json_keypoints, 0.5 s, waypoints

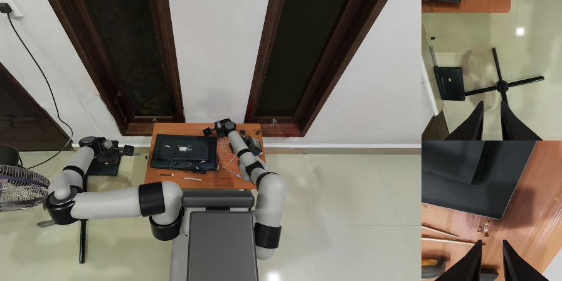R 593 -44 36, 14 3 -99, 94 31 15, 21. L 322 463 224, 1 1 -100, -100 -1 -1, 17. Camera -192 20 1191, 54 0 -84, 1 -100 1
{"right": {"points": [576.1, -47.7, 155.2, 574.2, -50.0, 33.5, 612.6, -37.5, 39.5]}, "left": {"points": [321.2, 462.5, 343.6, 303.3, 463.0, 223.5, 340.6, 463.2, 223.7]}}

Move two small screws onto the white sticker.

{"right": {"points": [571.4, -45.3, 146.2, 564.2, -47.4, 24.6, 604.0, -36.2, 29.2]}, "left": {"points": [321.4, 463.0, 343.6, 303.1, 463.3, 223.6, 340.7, 463.1, 223.7]}}
